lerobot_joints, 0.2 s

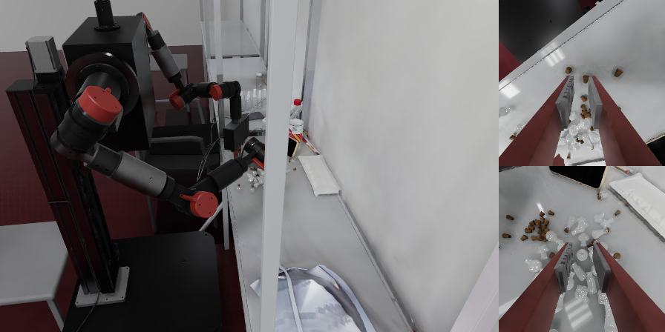R joints 138 -97 -131 -54 45 57 -30, 469 61 57, 33 60 -73, 88 -48 0, 22. L joints -112 -89 148 -99 -21 106 149, 362 174 42, 1 -5 -100, 52 85 -4, 15. Camera 218 -1068 844, 13 82 -56, 99 -15 0
{"right_j1.pos": 137.5, "right_j2.pos": -97.0, "right_j3.pos": -130.6, "right_j4.pos": -54.0, "right_j5.pos": 44.5, "right_j6.pos": 56.9, "right_j7.pos": -29.6, "right_grip.pos": 31, "left_j1.pos": -111.8, "left_j2.pos": -88.6, "left_j3.pos": 147.6, "left_j4.pos": -99.1, "left_j5.pos": -21.0, "left_j6.pos": 106.1, "left_j7.pos": 148.9, "left_grip.pos": 21}

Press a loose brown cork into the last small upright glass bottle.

{"right_j1.pos": 138.5, "right_j2.pos": -97.9, "right_j3.pos": -130.7, "right_j4.pos": -52.5, "right_j5.pos": 44.3, "right_j6.pos": 57.6, "right_j7.pos": -29.5, "right_grip.pos": 31, "left_j1.pos": -112.9, "left_j2.pos": -88.8, "left_j3.pos": 149.2, "left_j4.pos": -97.6, "left_j5.pos": -21.3, "left_j6.pos": 106.7, "left_j7.pos": 150.8, "left_grip.pos": 21}
